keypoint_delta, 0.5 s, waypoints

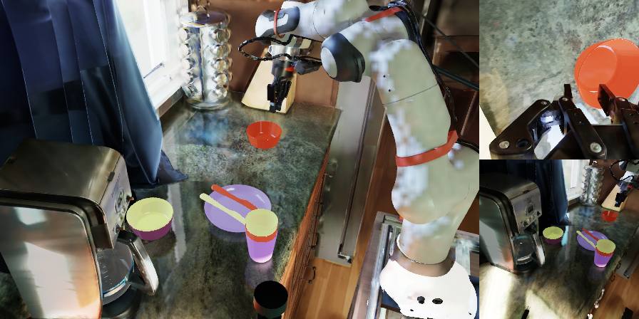R 122 735 1311, -14 97 -22, -51 -26 -82, 38. Camera 835, 0 59 81, 100 0 0

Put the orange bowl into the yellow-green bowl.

R491547491505500503500499496
